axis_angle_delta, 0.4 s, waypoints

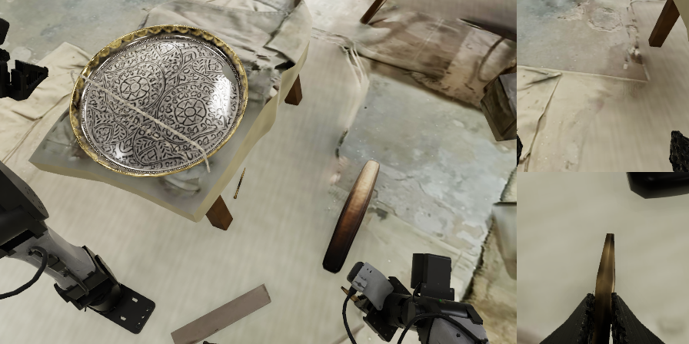R 220 -167 14, 9 48 -87, 98 -22 -2, 13. L 271 593 295, 82 2 -57, 2 -100 -2, 94. Camera -21 -51 846, 44 22 -87, 44 -90 0

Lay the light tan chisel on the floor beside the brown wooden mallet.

right position: 0.9 -0.7 6.5; rotation: -0.82 0.56 -0.16 0.6; gripper: 0.0
left position: 0.0 0.0 0.0
